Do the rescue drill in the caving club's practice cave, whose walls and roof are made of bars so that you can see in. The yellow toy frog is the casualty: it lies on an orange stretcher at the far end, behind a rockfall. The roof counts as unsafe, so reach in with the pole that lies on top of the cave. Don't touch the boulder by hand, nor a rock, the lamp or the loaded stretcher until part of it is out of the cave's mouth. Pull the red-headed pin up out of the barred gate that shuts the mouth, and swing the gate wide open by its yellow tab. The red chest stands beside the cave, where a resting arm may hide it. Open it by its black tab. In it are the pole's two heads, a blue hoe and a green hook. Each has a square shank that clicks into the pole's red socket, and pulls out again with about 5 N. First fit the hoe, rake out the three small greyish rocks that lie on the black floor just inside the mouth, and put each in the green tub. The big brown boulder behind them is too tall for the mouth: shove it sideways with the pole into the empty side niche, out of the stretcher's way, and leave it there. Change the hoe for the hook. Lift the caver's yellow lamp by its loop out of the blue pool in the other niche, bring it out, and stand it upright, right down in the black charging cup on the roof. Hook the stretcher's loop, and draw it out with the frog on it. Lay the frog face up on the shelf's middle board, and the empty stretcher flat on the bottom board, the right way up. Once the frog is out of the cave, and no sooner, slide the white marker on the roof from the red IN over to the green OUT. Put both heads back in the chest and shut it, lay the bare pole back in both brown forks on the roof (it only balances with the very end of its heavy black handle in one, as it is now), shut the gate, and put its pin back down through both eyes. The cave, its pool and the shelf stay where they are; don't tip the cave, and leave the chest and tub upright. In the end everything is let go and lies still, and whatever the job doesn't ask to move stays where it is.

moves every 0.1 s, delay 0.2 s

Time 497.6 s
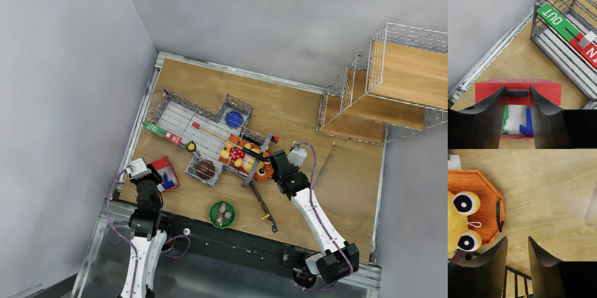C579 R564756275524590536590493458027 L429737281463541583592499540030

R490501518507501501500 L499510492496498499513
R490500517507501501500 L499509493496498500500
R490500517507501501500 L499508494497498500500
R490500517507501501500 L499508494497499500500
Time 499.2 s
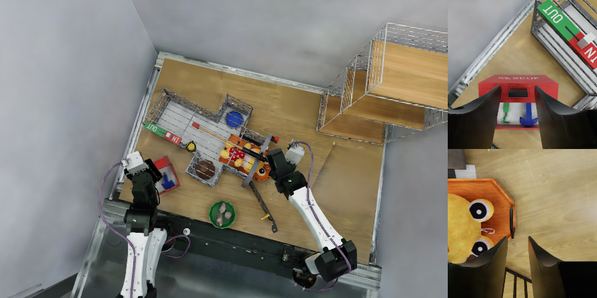C579 R561757278522589541590498457027 L429733282466553577591500541045

R501496505 L502504491484501494500
R501496505 L502505491486500495500
R501496504 L500505491487500496500
R501496504 L499504492488499496500
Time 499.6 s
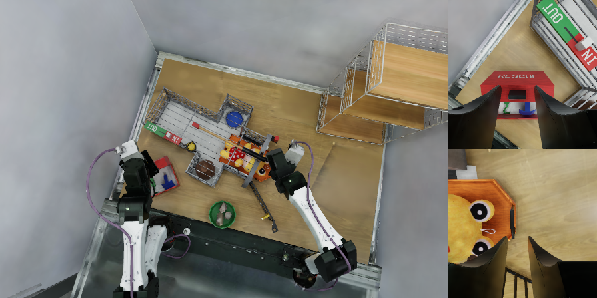C579 R561757279522588541590498457027 L429730284470566569591500540045

R501496504 L498502492489499496500
R501496504 L499504492490499497500
R501496504 L500507490492500498500
R501497504 L501508489493500499500
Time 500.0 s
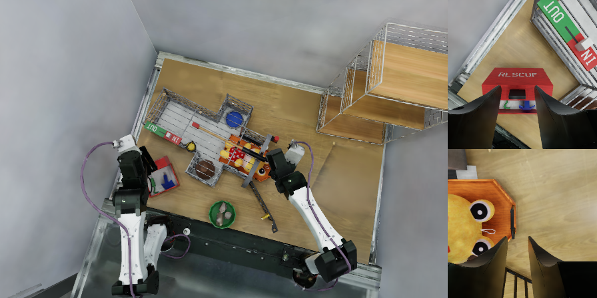C579 R561757279522588541590498457027 L428728286472571564591500541045

R500497503 L500508488494500499500
R500497502 L500507489495499499500
R500498502 L500507490495499499500
R500498501 L500506491495499500500
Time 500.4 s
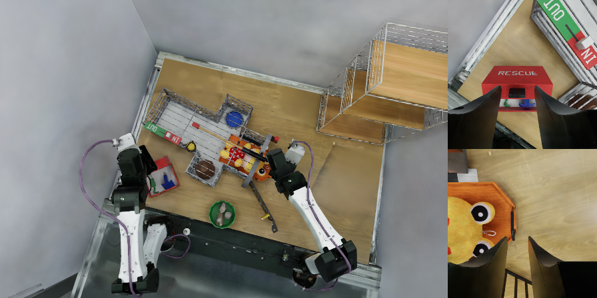C579 R561757279523588543590498456027 L428728285473573562591500541045

R500498501 L499506491495500500500
R500498501 L499506491496500500500
R500498501 L499506491496500500500
R500498501 L499506491496499500500
R500498501 L499506491496499500500
R500498501 L499506491496499500500
R500498501 L499506491496499500500
R499498501 L499506491496499500500
R500498501 L499506491496499500500
R499498501 L499505493497500500500
R499498501 L499504495
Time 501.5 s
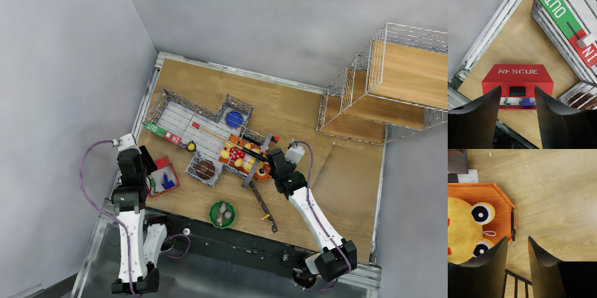C579 R561757279523587543590498456027 L428728285473574562591500541045

R499498501 L499503496
R499498501 L500503497
R499498501 L500503497
R499498501 L500503498
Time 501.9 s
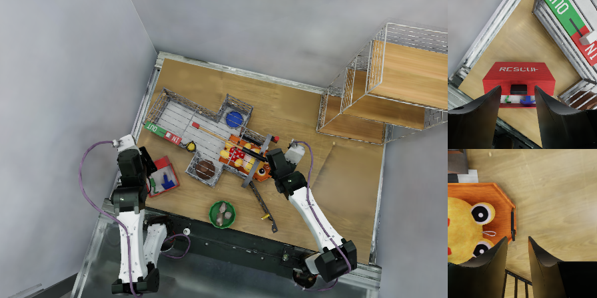C579 R561757279523587543590498456027 L428729284473575560591500541045

R500498501 L500503498
R500498501 L500503498
L500503498
L500503498
R499500503 L499506507501501500486
R498501505502500500500 L497508517503503500486
R498505506 L494516524504503501466
R498509506 L492523529503503501476
R498513504 L494529523501503500475
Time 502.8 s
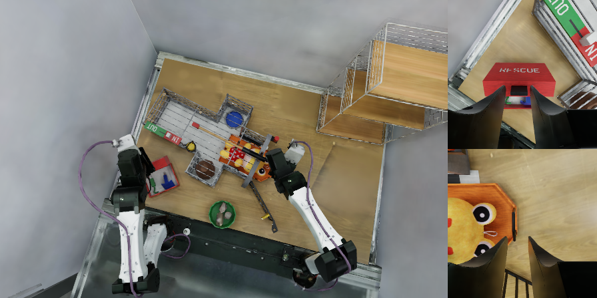C579 R561756280523587544590499456027 L428729285473574561591500541029

R498518503 L496530516501502500491
R499522499 L501527502500501500500
R501526496496500499500 L504525492500500500500
R502523493495500498500 L508518481499499500500
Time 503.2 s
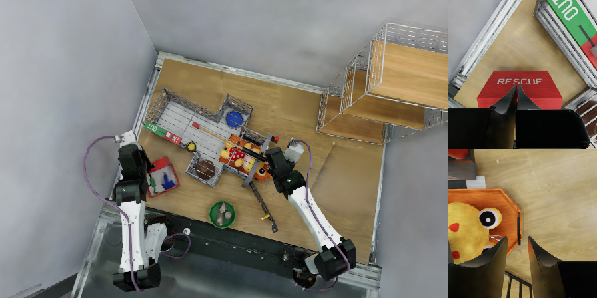C579 R560757282522586546590501456027 L426738289473576560592501540000

R502519494496500499500 L510512472500498500500
R502515494496500499500 L512509470
R502512494497500499500 L511513466498497500500
R503512493497500499500 L510518466497496500500
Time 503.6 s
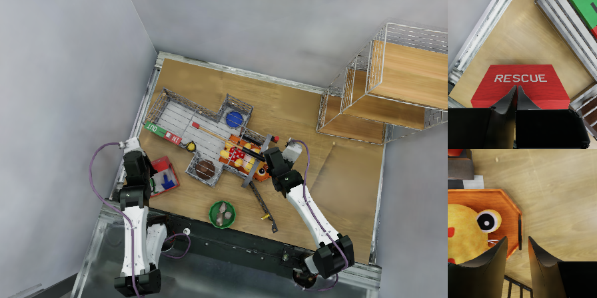C579 R559760283522586545590500456027 L428743283474576560592501539000

R503512493497500499500 L509522467496496500500
R503512493497500499500 L509525469497496500500
R503512493496500499500 L508526471498496501500
R503512493496500499500 L507528474498496501500
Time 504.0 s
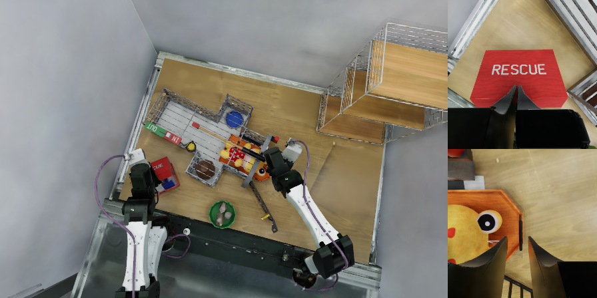C579 R559760283522586546590500456027 L432745274474575561592500539000

R503510493497500499500 L505529477498496501500
R502510494497500499500 L503529482498496501500
R502510494497500499500 L502530485498496501500
R502508495 L501526489499497501500
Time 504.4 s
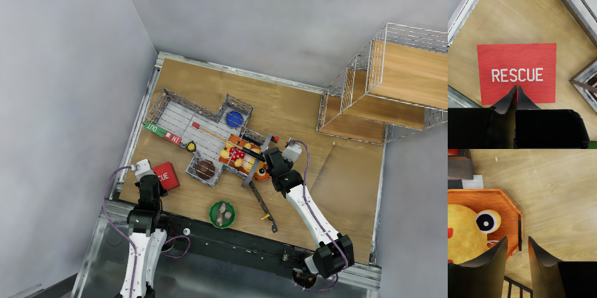C579 R560761282522586545590499456027 L435751267475574563593499538000

R502508495 L500522492500497501500
R502508495 L498515495500497501500
R502508495 L498509498
R502508495 L497498492497496502500
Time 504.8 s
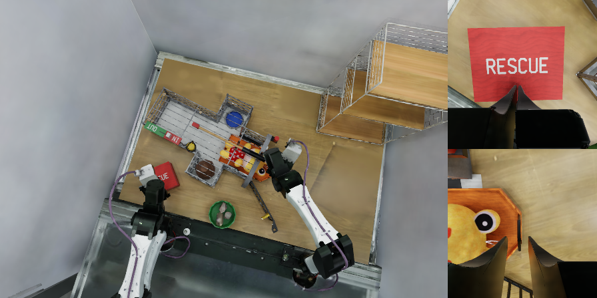C579 R560761282523586545590499456027 L436758264476575562593499538000

R502508495 L495492485495496503500
R502507496 L497479484496496503500
R501505497 L497470488498496502500
R500503499 L498469491500496502500
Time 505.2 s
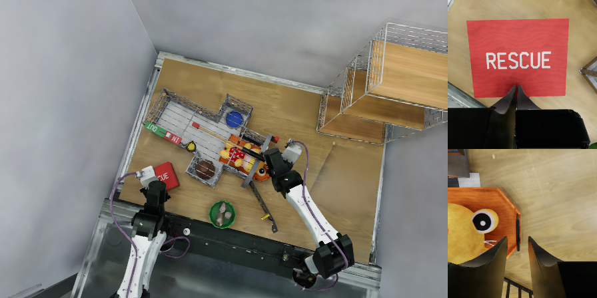C579 R560762282523587544590499456027 L437758261475576560593501538000

R500502499 L496481493499496502500
R500502499 L497487493498497503500
R500502499 L498489495498497502500
R500502499 L499486498
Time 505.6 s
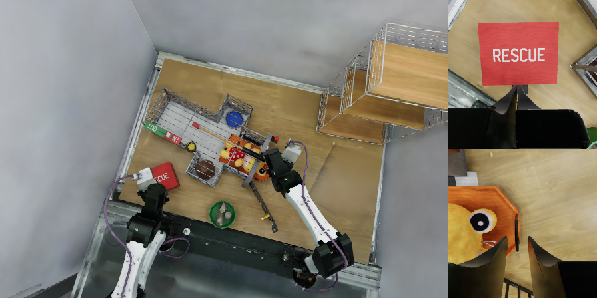C579 R560763281523587544590498456027 L437749259475575561592500538000

R500502499 L499485500
R500502499 L498487500500498502500
L498489500
L498489500
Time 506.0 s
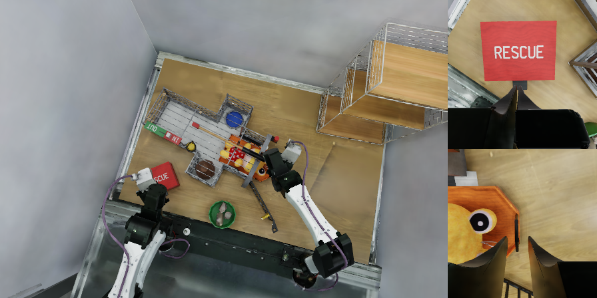C579 R560763281523587544590498456027 L438746259475576560592500538000

L498489500501498502500
L498490500
L497494500501498502500
L497496500500497502500
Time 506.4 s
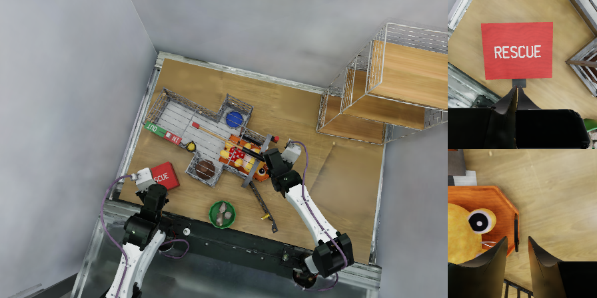C579 R560763281523587543590498456027 L439743259476576561593499537000

L497497501500497502500
L497497501500497502500
L497496502501497502500
L496496502501498502500
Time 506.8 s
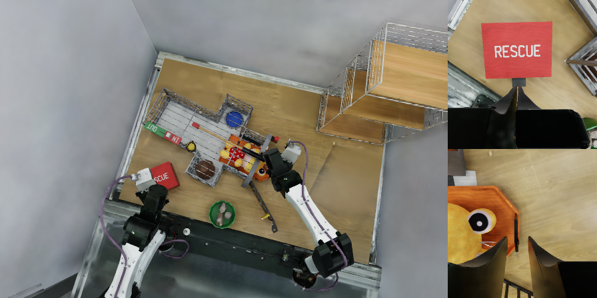C579 R560763281523587543590498456027 L439743258476576561593499537000

L497496502
L497496502
L497496502
L497496502
L497496502
L497496502
L497496502
L497496502
L497496502
L496496502
L497496502
L497496502
L497496502
L497496502
L497496502
L497496502
L497496502
L497496502
L497496502
R500500500500500500473 L497496502
R500500500500500500473 L497496502
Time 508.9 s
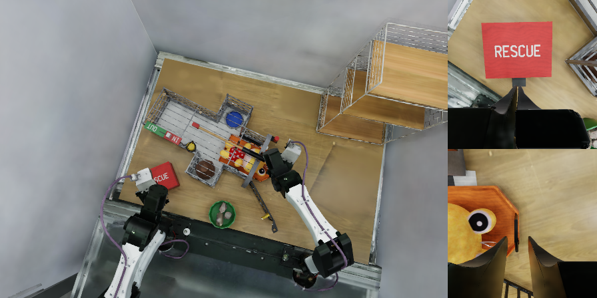C579 R560763281523587543590498456027 L439743258476576561593499538000

R500500500500500500483 L497496502
L497496502
L497496502
L497496502
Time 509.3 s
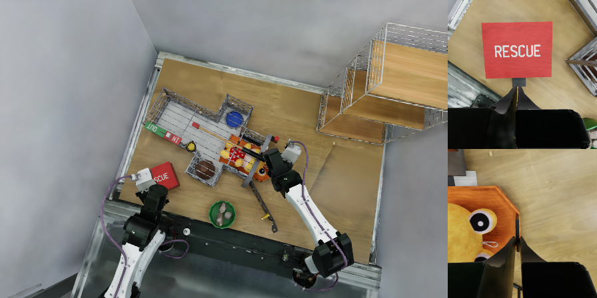C579 R560763281523587543590498456005 L439743258476576561593499538000

R504498498 L497496502
R507496498501499501496 L497496502
R513496495 L497496502
R517497491501498501496 L497496502
R524496487 L497496502
R531495483499497499496 L497496502
R536494481499497498496 L497497502
R537494481499497498496 L498498501
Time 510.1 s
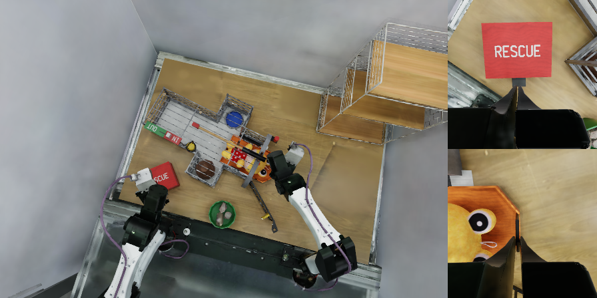C579 R562764280521587545590501456005 L439742258476576561593499538000

R536494481
R534493483
R533493483
R533493484
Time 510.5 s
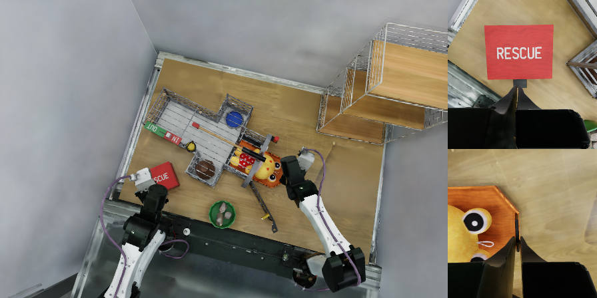C579 R573765274521588543590499457005 L438742259474575561592500539000

R533494484
R532494484
R532494484
R532495484
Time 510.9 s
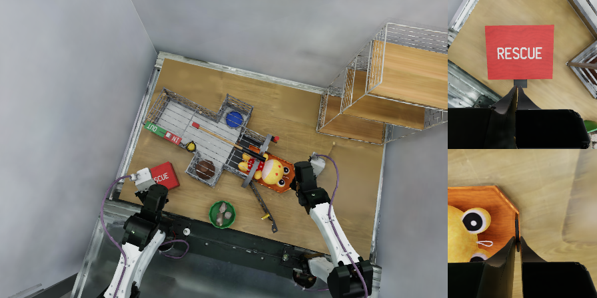C579 R582764268521588543590499457005 L438742259474575561592501539000

R532495485502497499496
R531495486502497499496
R532495489502496499496
R533495491502495499496
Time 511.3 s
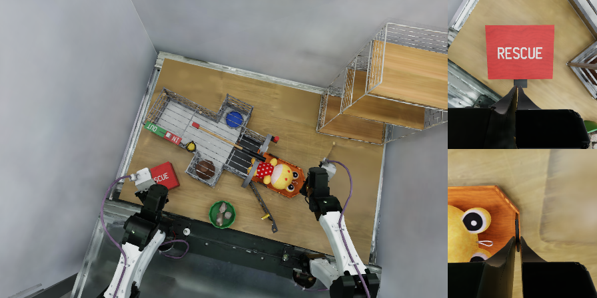C579 R591764264521588543590500457005 L438742259474575561592501539000

R534493504503494499496
R534491515503492499496
R529491526504491499496
R526491536504490498496
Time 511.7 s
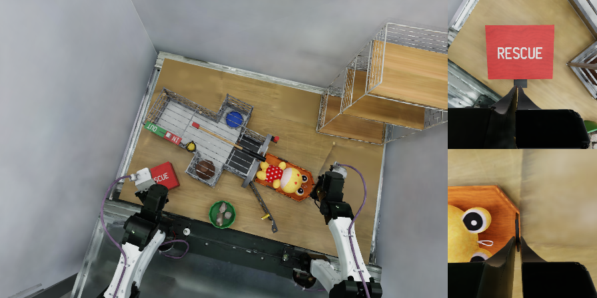C579 R602764260520588543591500458005 L438742259474575561592501539000

R524491541504490498496
R523491544505490499496
R524492544505490499496
R524492543505490500496
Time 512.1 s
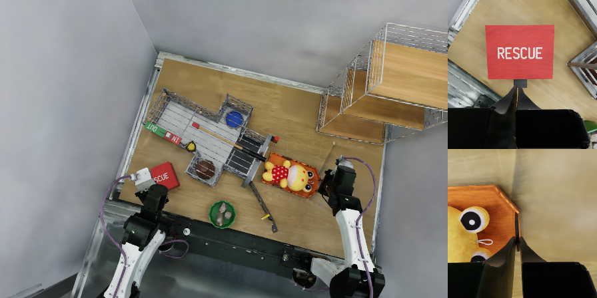C579 R608765265517589542593499464005 L438742259474575561592501539000

R523493542505490500496
R523493541504490500496
R522493539504491500496
R520494535504492500496
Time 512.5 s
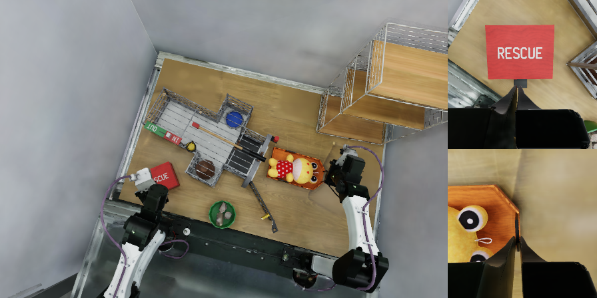C579 R614765275513589543596499472005 L438742259474575561592501539000

R517494529504494500496
R514495524504495500496
R512496522504496499496
R512496520504497499496
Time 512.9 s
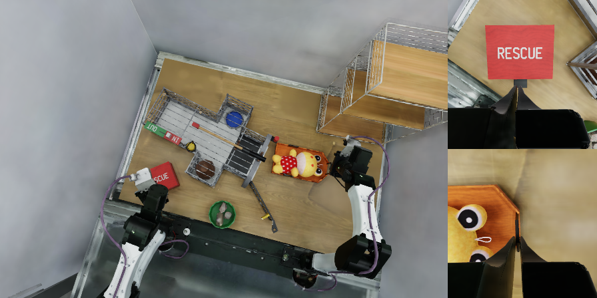C579 R620765284510589544598500479005 L438742259474575561592501539000

R511497520504498499496
R512497519504498499496
R512498519504499500496
R512498519504499500496
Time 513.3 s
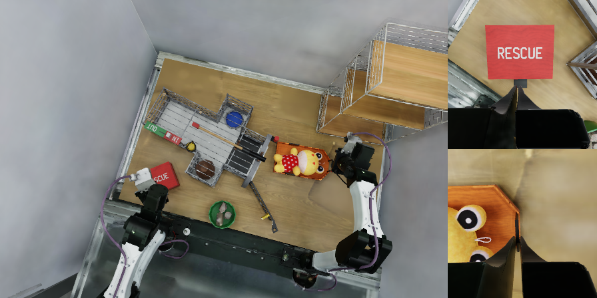C579 R621765287509589544598499482005 L438742259474575561592501539000

R510498518504499500496
R509498515503499499496
R507498512503500499496
R507498511503500499496
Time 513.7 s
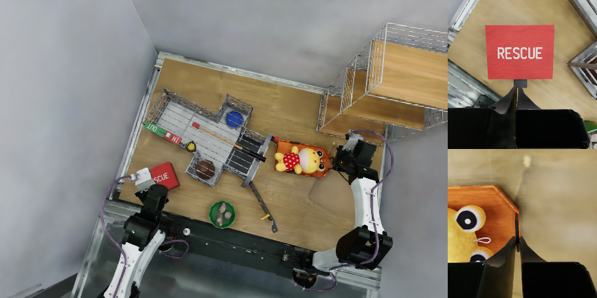C579 R623765289508589545599500483005 L438742259474575561592501539000

R506498510503500500496
R506498510503500500496
R506498510503500499496
R507498510503500499496
R507498510503500499496
R507498510503500499496
R506498510503500500496
R507498510503500500496
R506498509503500500496
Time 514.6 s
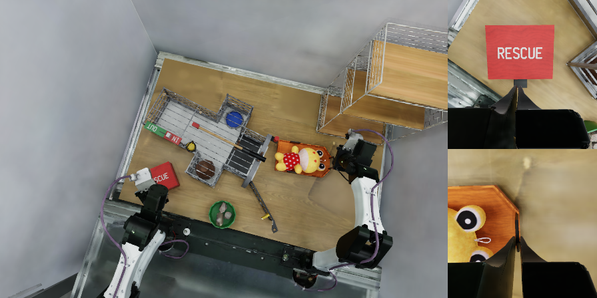C579 R623765290508589545599500483005 L438742259474575561592501539000

R505498508503501499496
R505498508503501499496
R505498508503501499496
R505498508503501499518
R505498508503501499518
R505498508503501499516
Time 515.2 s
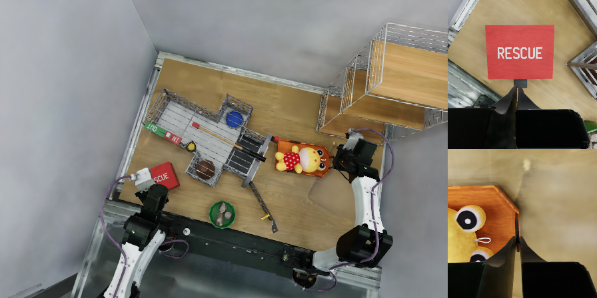C579 R623765290508589545599500484005 L438742259474575561592501539000

R505495506503501499500
R504491505503500499500
R504491504503500499500
R502492503
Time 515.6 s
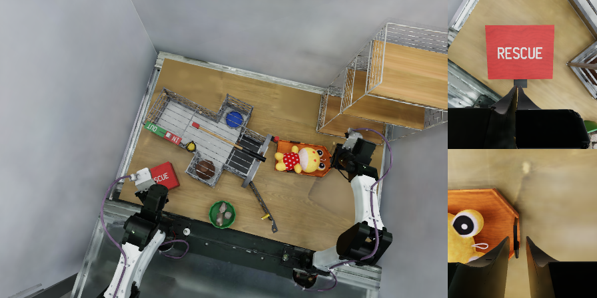C579 R624767291508589545599500484021 L438742259474575561592501539000

R501483500
R500474497
R499464493
R498455490501500500500
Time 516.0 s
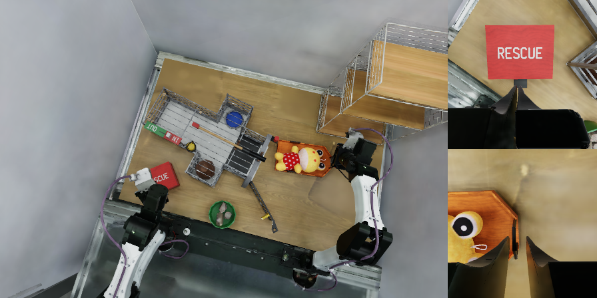C579 R624766292508588546599500483021 L438742259474575561592501539000

R497445492505501499500
R497436497510501498500
R486440493517502497500
R474447489522502496500
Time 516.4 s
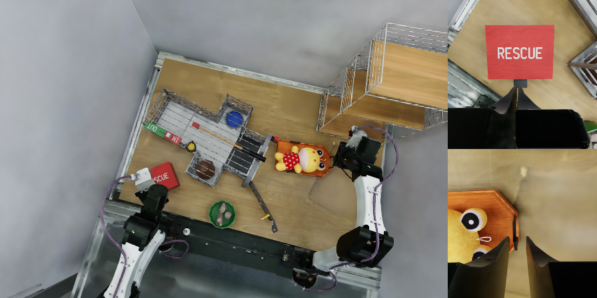C579 R625761292508588546599500483021 L438742259474575561592501539000

R463459481525503496508
R457467481526502496508
R467473491522502497506
R472475492521503497506
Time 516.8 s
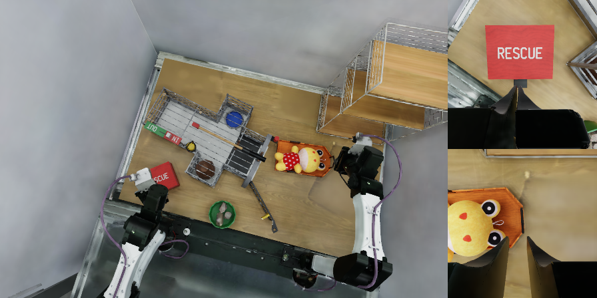C579 R618747287513579561598498481026 L438742259474575561592501539000

R473476490521504498505
R471482484519504498500
R465479481521503498505
R466475482523504498505
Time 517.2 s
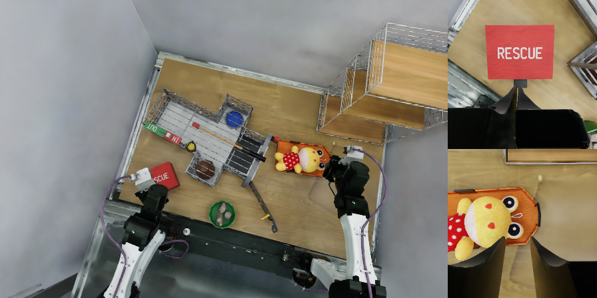C579 R609744282516567572598498480033 L438742259474575561592501539000

R471479482521505498500
R470478482522504499505
R470476483523505499505
R471479483522504500500
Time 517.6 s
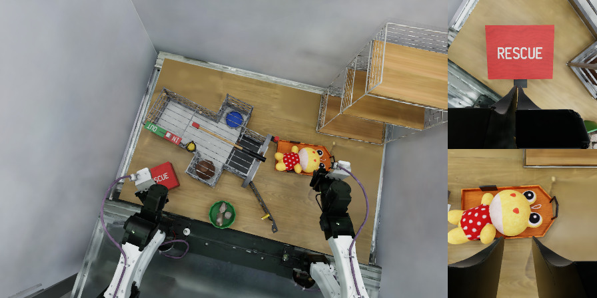C579 R597740275517553583598499481038 L438742259474575561592501539000

R470489486520502500500
R473499490518502500500
R480505494513502500500
R489512499507501500500
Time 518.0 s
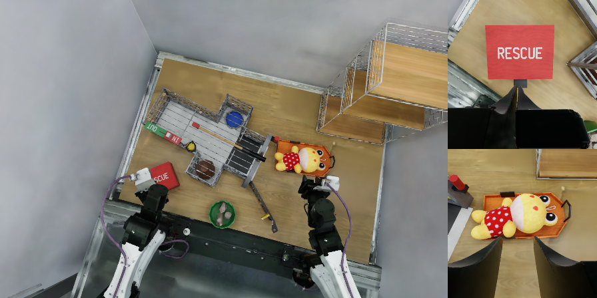C579 R585737271516537591599500483042 L438742259474575561592501539000

R499510505505502501500
R502515506502501501500
R502516503
R502514502500500500500
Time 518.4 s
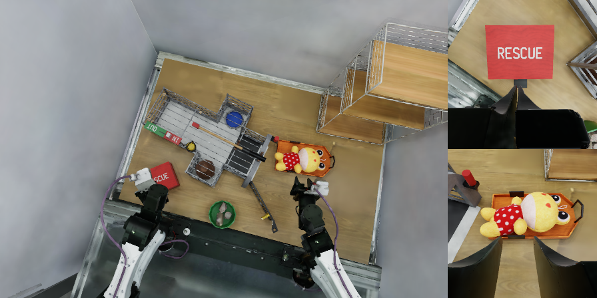C579 R580742270515532593599500485042 L438742259474575561592501539000

R501510502
R501511502500499500500
R501512501
R500511500499499500500
